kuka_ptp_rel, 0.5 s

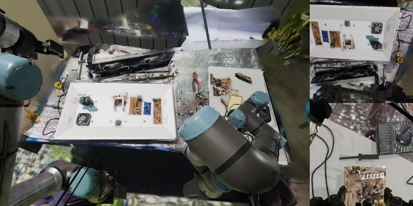R joints 36 -103 141 -128 -90 17, 291 -476 84, 0 0 -100, 95 32 0, 69. L joints 73 -118 83 -84 -83 -16, 369 361 593, 49 -2 -87, -1 100 -2, 88. Camera -93 6 1002, 53 -2 -85, -4 -100 0

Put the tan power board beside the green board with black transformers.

R: PTP_REL {A1 1.36, A2 0.03, A3 -2.52, A4 2.49, A5 0.00, A6 1.36}
R: GRIP(29.4)
